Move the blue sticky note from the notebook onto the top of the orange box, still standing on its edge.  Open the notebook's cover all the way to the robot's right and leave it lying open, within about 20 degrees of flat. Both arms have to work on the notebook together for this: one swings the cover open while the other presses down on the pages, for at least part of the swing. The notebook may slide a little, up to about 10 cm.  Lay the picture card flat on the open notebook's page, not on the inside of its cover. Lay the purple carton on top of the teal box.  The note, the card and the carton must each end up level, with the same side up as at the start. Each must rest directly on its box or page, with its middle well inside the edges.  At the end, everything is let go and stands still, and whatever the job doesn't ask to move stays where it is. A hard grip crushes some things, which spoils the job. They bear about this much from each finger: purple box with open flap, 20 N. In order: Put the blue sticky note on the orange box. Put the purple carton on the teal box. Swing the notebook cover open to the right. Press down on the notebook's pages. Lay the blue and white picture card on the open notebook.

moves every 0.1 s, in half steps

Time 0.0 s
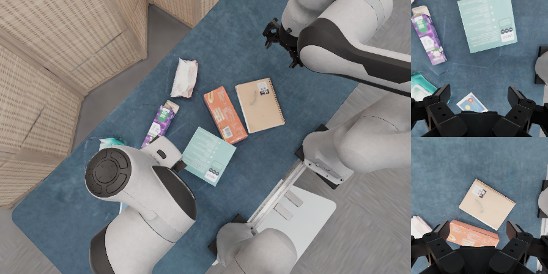C579 R553668339501600502571500430085e636583255 L466669249504600500570498428085e548583166

R498530498496492501500 L493520517498496502500
R495560493491484505500 L484540536493492505500
R493588491489478506500 L478562551491488507500
R490610488485474508500 L474580559487486506500
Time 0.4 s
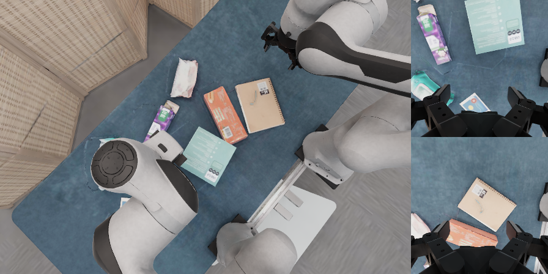C579 R553673339500600500576500435085e636582257 L465671254500600500572500431085e545581169

R488618484482474509500 L470592562485486506500
R486618484480474509500 L466592559483486503500
R486616484480474509500 L463588557483486505500
R486614484482472509500 L458582558483486505500
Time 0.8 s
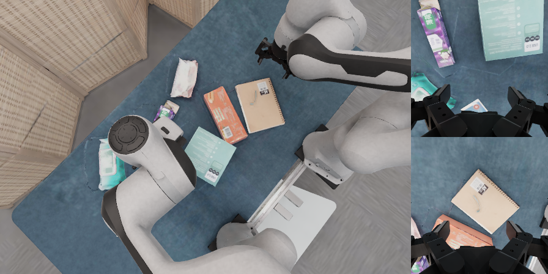C579 R552689338497600493583499445085e632579264 L463683263497600495577499436085e537577181

R486612486482472509500 L456578560483484507500
R486612486482474509500 L454576559483484507500
R488612486483474507500 L456578562485486508500
R490614486483474507500 L456580562485486508500
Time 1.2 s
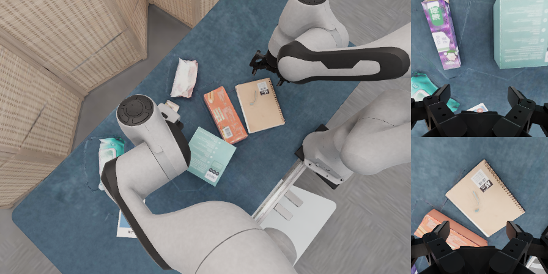C579 R551703336493599484590499457085e624577275 L459693271494599489581499441085e526576193

R490614486485474508500 L455582564487486508500
R492616489485474508500 L457582564487486506500
R494616489485474506500 L457582564487486506500
R497586493489480502500 L457584566487484506500
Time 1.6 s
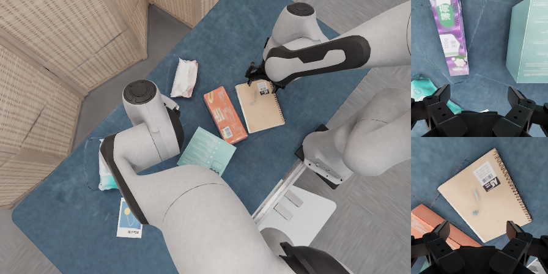C579 R550718333491597476595500468085e613576285 L455703280491598483585499447085e515577205

R498556502494488499500 L457584568487484508500
R493528507498494500500 L461582567487486508500
R489510506 L469566552491490505500
R491504505 L475558545491492505500
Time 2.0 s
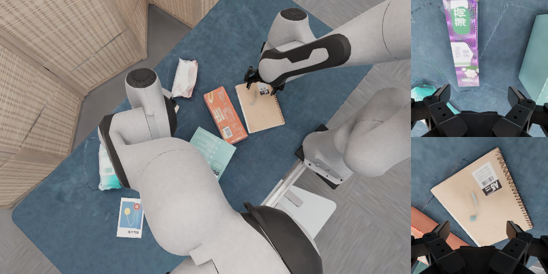C579 R550722334494596474596499471085e607576289 L451712288490597478588499453085e504582216

R493506503 L476548535491494505500
R496506501 L477540531491494505500
R496506501 L479536527491494505500
R496508501 L482532521491494505500
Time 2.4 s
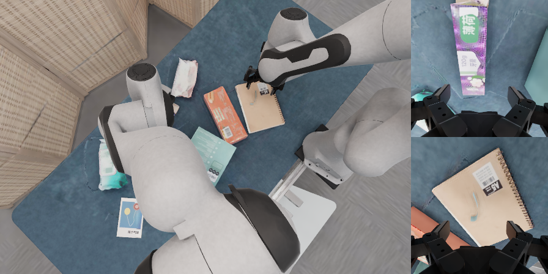C579 R550722334494596475596499471085e607576289 L449717292489597477590499455085e500585222

R496508501 L483532518491496505500
R496508501 L484530514491496505500
R496508501 L482528511491496505500
R496508501 L482528511493496505500
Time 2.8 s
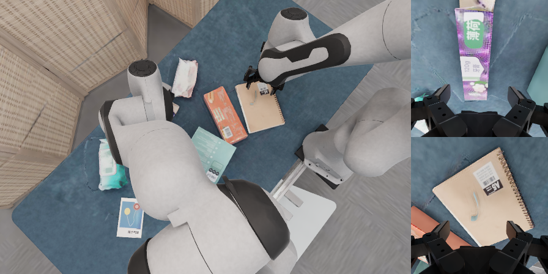C579 R549722334493596474596499471085e606576289 L449719295489596475590499457085e498587224

R498508502 L482526511493496505500
R500508502 L483522507493498505500
R500506502 L485520504493498505500
R500504502 L488516500493498503500
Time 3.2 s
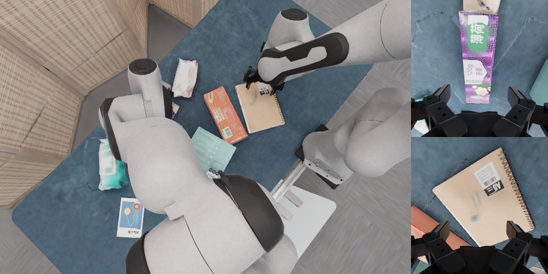C579 R549723334492596474596500472085e606576290 L448720296488596474591500458085e497589226

L488514498493498503500
L488512498493500503500
L488512498495500503500
L488514498495500503500
L490514498495500503500
L490514498495500503500
L490514498495500503500
L490514498495500503500
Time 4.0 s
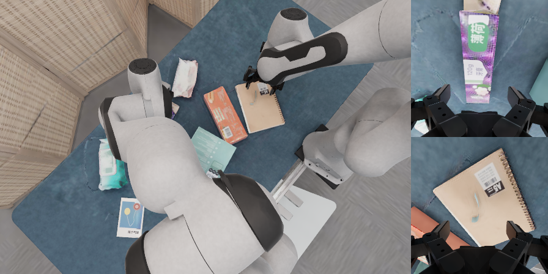C579 R549723334493596474596500472085e605576290 L448720296488596474591500458085e496589226

L490514498495500503500
L490512498
L494510501
L496506501
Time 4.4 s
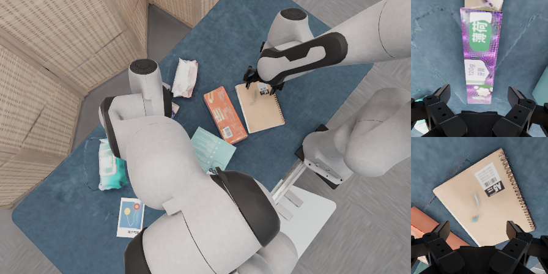C579 R549723334493596474596500472085e605576290 L447722296487595473591500458085e496590227

hold
hold
L498496500
L498498500
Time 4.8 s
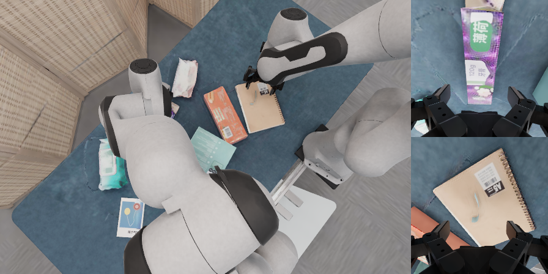C579 R549723334493596474596500472085e605576290 L447722296487595472591500458085e496590228

hold
hold
hold
R499520494500500500460 L504520503
R500540488500498500460 L509540509
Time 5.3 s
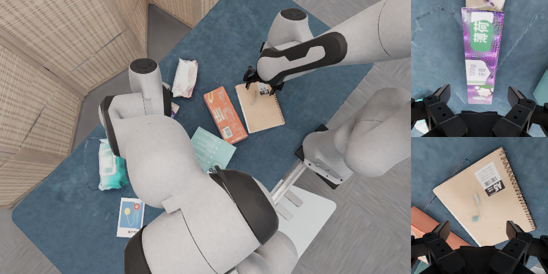C579 R549723334492596474596500472078e604576291 L447723296487595472591500458085e495590228

R502540490500498500460 L509540509
R505546493502498498464 L506550511
R505544497502498498478 L500548510
R502538498502498498489 L496546510
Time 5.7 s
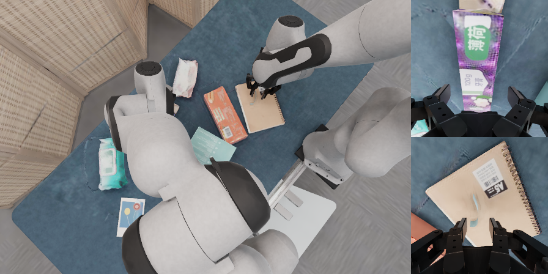C579 R549729332492596473596500472035e599578293 L448729296487595471591499458085e493593231

R500528500 L495532507
R498522502 L497526508
R495516503 L497522508
R495516505 L499520508
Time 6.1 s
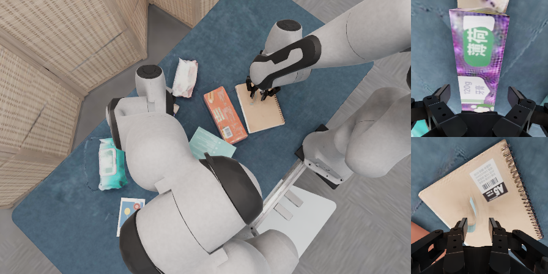C579 R550733332493596472596499472034e595579295 L448734296487595470591499458085e492595233

R495516505 L499522508
R495516503 L499522508
R495516503 L499522508
R495514503 L499518508
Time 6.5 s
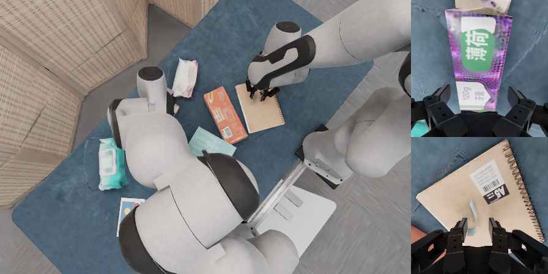C579 R550735332493596472596499472034e593579296 L448736296487595470591499458085e491596235

R495510503 L499512508
R495506503 L499508508
R495502503 L497504508
R495502503 L497502508
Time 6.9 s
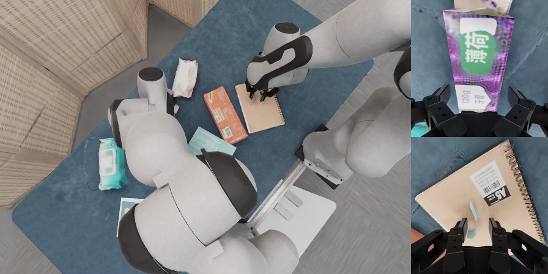C579 R549736332493596473596499472034e591580297 L448737296487595470591499458085e491597235

R496500501 L497502508
L499502506
L499502506
L499502504
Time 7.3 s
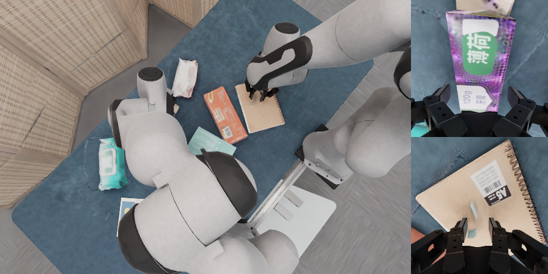C579 R549736332493596473596499473034e591580297 L448737297487595471591500458085e491597235

L499502504
L499502504
hold
hold
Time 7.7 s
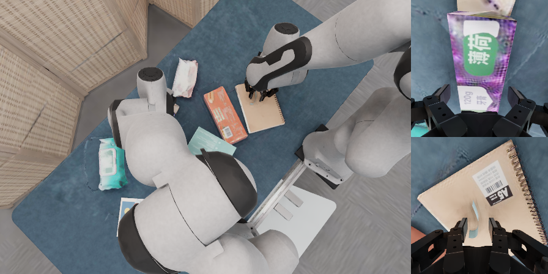C579 R549736332493596474596500473034e591580296 L447737297487595472591500458085e490597235

hold
hold
hold
hold
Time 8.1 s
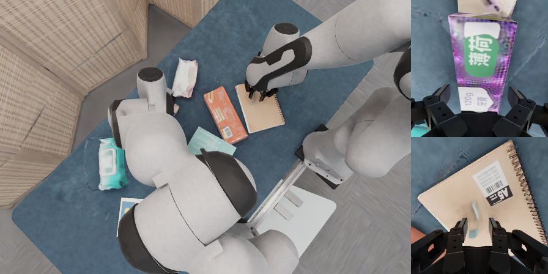C579 R549736332493596474596500473034e591580296 L447738297487595472591500458085e490597235

R502500500500500500466 L502500498500500500476
R502500500500500500466 L502500498500500500476
R502500500500500500467 L502500498500500500476
R502500500500500500481 L502500498500500500491
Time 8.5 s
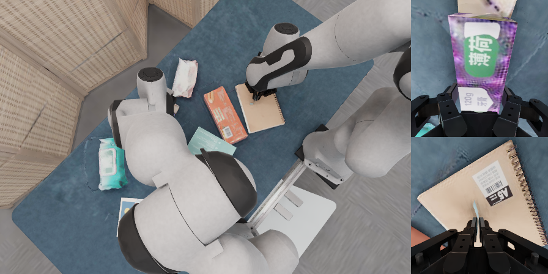C579 R549736332493596474596500473004e591580296 L447738297487595472591500458061e490597235

R502500500500500500495
hold
hold
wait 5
L502500498500500500495
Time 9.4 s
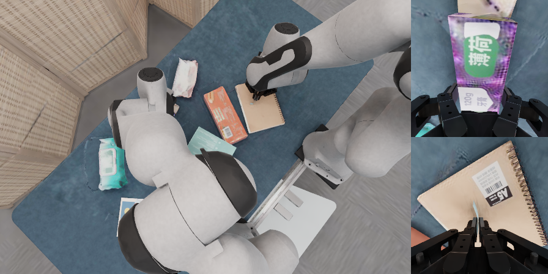C579 R549736332493596474596500473003e591580297 L447738297487595472591500458060e490597235

L500500498500500500495
L500500498500500500495
hold
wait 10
L500498498500500500505
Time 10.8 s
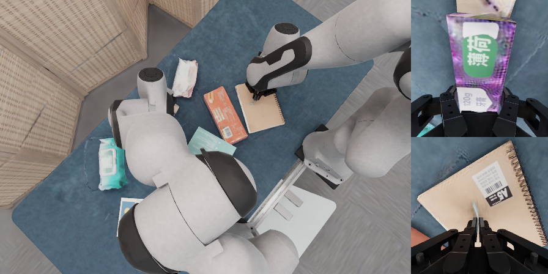C579 R549736332493596474596500473003e591580297 L448738297487595472591500458055e490597235

L500498498500500500505
L500498498500500500505
hold
L498496502
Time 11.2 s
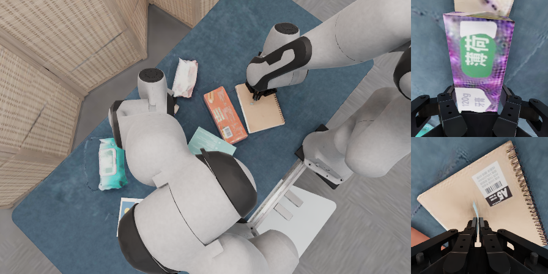C579 R549736332493596474596500473003e591580297 L448738297487595472591500458060e490597235

L498496502
L498496502
L498496502
L498496502
L498496502
L498496502500500500494
L498496502500500500494
L498496502500500500495
L498496502
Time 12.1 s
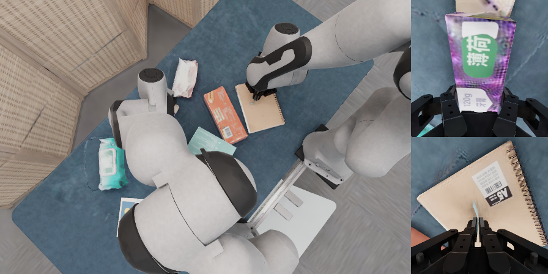C579 R549736332493596474596500473003e591580297 L448738297487595472591500458055e490597235

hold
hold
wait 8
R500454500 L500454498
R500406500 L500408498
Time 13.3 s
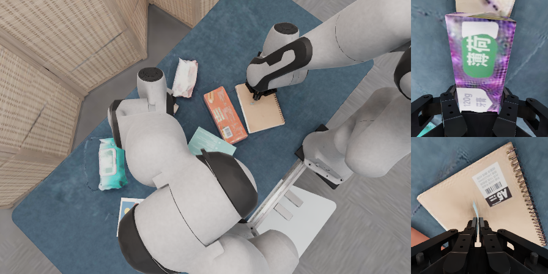C579 R549735333495596474597499475003e593579296 L447736297486595472591501458055e491596234

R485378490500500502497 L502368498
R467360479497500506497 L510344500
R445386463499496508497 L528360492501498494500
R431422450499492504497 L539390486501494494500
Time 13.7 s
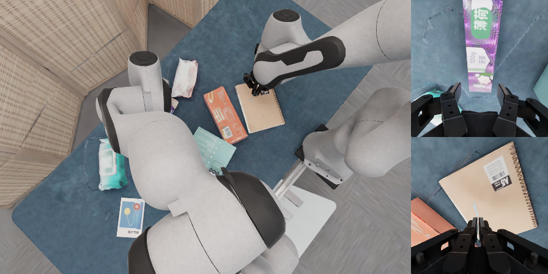C579 R544720331494596474598500478003e605576289 L445714297484594471591503459055e498588227

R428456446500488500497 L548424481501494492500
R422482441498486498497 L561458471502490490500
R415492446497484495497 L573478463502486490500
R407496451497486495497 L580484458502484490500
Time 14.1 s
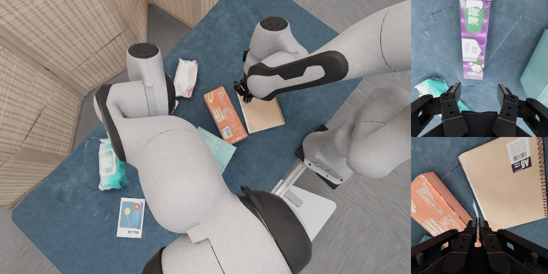C579 R535717322495597475599502489003e606576286 L450705295486594470593502463055e504584221

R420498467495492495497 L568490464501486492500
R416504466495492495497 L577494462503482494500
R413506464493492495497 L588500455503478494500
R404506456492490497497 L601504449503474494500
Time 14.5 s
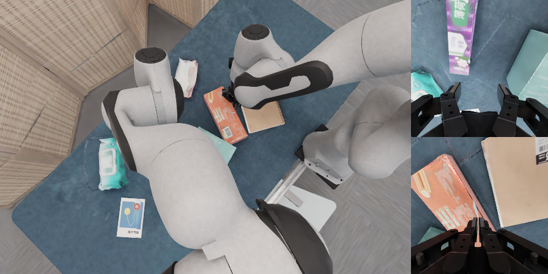C579 R525717317498597476600501497003e600577287 L458704290489595469595501470055e508581217

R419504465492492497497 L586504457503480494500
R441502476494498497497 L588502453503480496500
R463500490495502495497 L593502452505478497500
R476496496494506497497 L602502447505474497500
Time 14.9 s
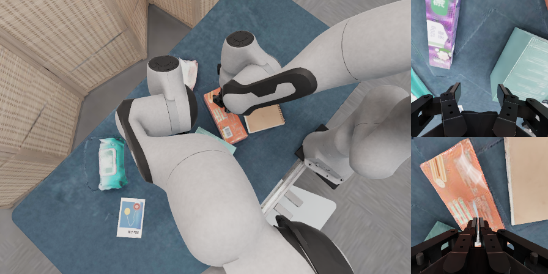C579 R518719314500597475600501502003e594578288 L468704284492594468598501479055e513579212

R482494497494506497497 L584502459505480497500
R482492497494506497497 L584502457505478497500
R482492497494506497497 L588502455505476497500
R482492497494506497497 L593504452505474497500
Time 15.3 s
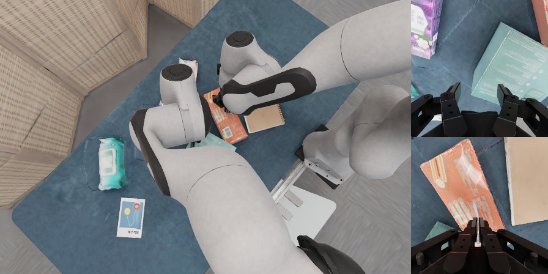C579 R518719314500597475600501502003e594578288 L478704278495594467599501490055e518577207

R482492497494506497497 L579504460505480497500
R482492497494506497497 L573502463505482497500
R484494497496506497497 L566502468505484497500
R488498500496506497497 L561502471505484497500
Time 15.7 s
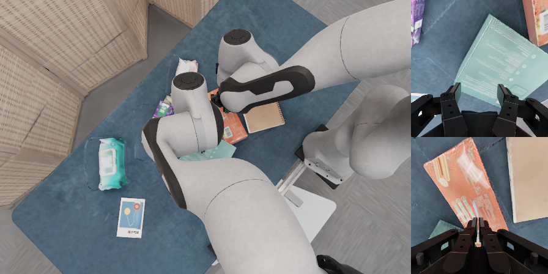C579 R517717313500596474600500500003e593578288 L487704273498594467600501497055e523576202

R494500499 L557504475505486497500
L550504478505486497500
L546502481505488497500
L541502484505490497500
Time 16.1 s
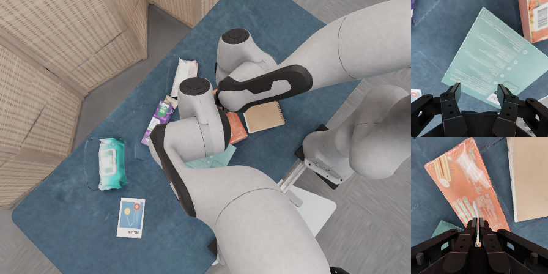C579 R516718313500596473600499499003e592578288 L491704270499594467600501502055e525576199

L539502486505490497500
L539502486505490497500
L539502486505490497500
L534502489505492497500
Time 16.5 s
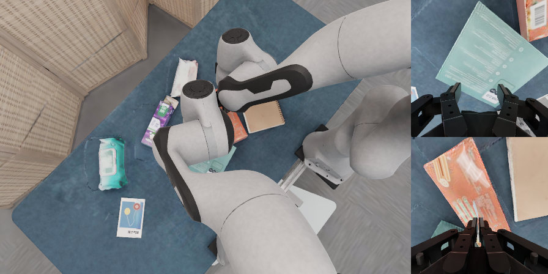C579 R516718313500596473600499499003e592578288 L493704268500594467600501504055e527576197

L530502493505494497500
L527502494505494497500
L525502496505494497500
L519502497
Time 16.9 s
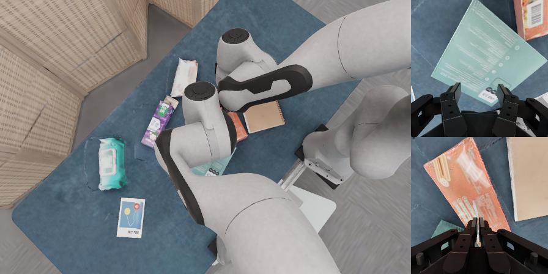C579 R516718313500596473600499499003e592578288 L495704268501595467600501506055e528576196

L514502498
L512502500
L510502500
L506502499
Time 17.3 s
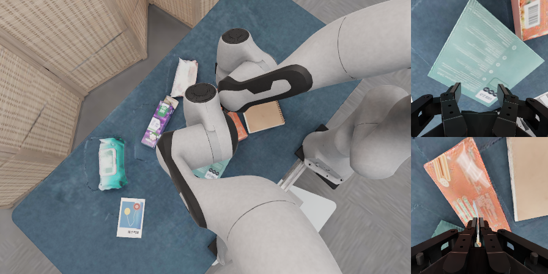C579 R516718313500596473600499499003e592578288 L496705267502595469600500507055e528576195

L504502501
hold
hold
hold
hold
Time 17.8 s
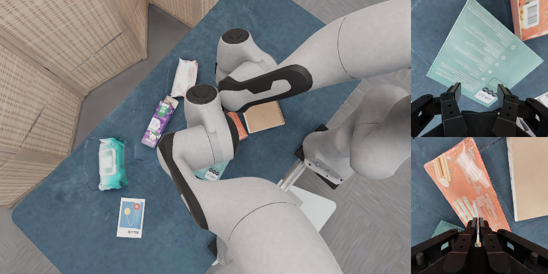C579 R516718313500596473600499499003e592578288 L497705267502595469600500507055e529576195

R501520496 L475500518500510500530
R504538490 L450500536500520500530
R504544488 L441500541498524500530
R503546494 L419502550496528499518
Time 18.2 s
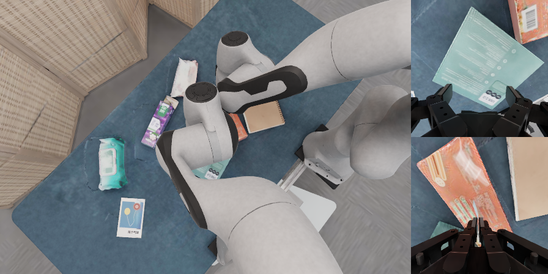C579 R516721312501596471600498497003e590579289 L494703270500596472600501501082e528576195

R502542498503494505497 L403508559494532499506
R502532500503494505497 L408514556492530499500
R500520502503494505497 L403520559492530499500
R500510502503494505497 L399522563492532499500
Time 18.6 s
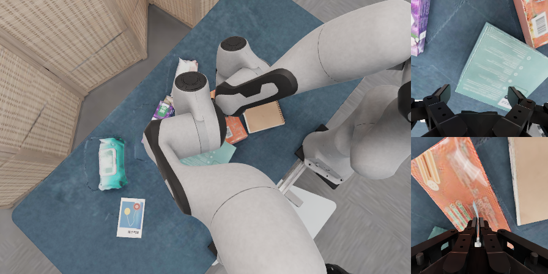C579 R517725312502596471600497497003e586580290 L485702277496596472599501488085e524576201

R498504502503494507497 L408522558492530499500
R496504501505494507527 L401520559492532499500
R496504501505494507527 L397520562492532499500
R498504500503496507527 L406520554492528499500
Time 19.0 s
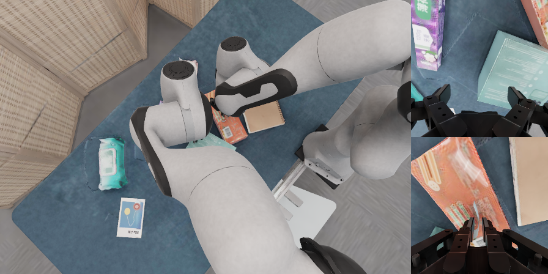C579 R517725312502596471600498497014e586580290 L476702283493596473597501477085e518577207

R500504500503496505516 L402528555492528501500
R500504500503494505505 L398536557492528501500
R500504500503494505500 L415536547492522501500
R500476500503494505500 L413548547494518501500
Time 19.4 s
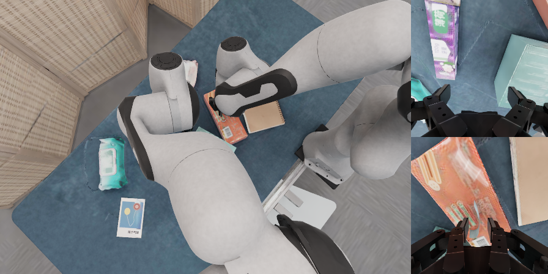C579 R517725312501596471600498497030e587580290 L466704290490596474594501466085e512580214

R500448500503494505500 L409558548494518501500
R503436505504498503500 L405572550494516501500
R509428509502504498500 L403584549492512501500
R521438522501514492500 L405594550492508501500
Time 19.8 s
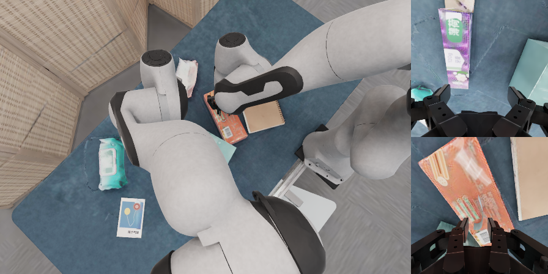C579 R515720312501596471600497495030e589579289 L458710296488596475592501462085e505584221

R529452531500524486500 L407600550492508501500
R536472542499530482500 L423580538492506501500
R537486548500534478500 L439558525494506501500
R536494550500536476500 L453536515493506503500
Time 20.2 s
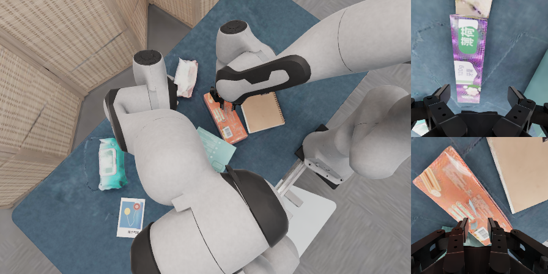C579 R518716315504595468598490481030e592578290 L452719301490596474593499462085e498589228

R533502550500536476500 L460520508495508503500
R529508549498534475500 L463514502495508505500
R529514549498534473500 L464514500493508503500
R526516551498534473500 L466516499493508503500
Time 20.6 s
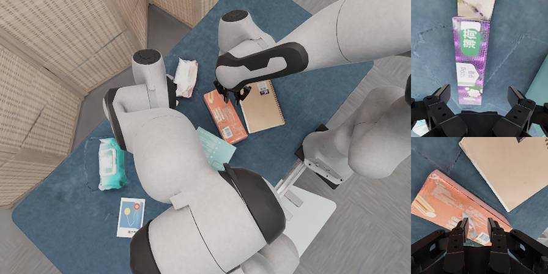C579 R522716322507593464589477460030e590579292 L452719302490596474592499462085e498590229

R526516553499534471500 L466516499493508503500
R526516553498534473500 L466516499493508503500
R528514553498534473500 L466516499493508503500
R528514551498534473500 L466516499493506503500
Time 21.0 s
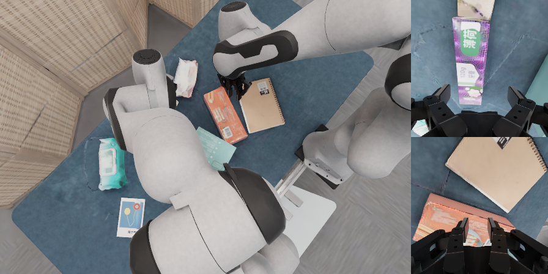C579 R525718328511591459576466445030e586581296 L452719302490596474592499462085e498590229

R528512551498534473500 L466516499493506503500
R529512549496534473500 L466516499493506503500
R527512549496534473500 L466516499493506503500
R528514551497536471500 L466516499493506503500
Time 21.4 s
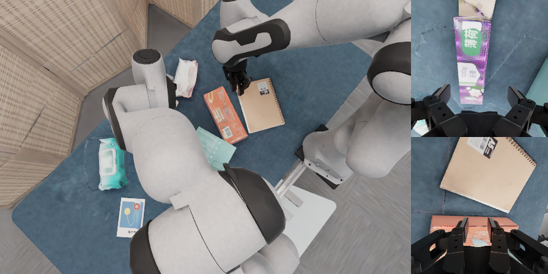C579 R528719333513588454559456433030e583584300 L451719302489596474592500461085e497590229

R528514553497538471500 L470518497493506503500
R528518555497540471500 L478518498496504501500
R529520557495542471500 L488514500
R526524555494538475500 L496508501
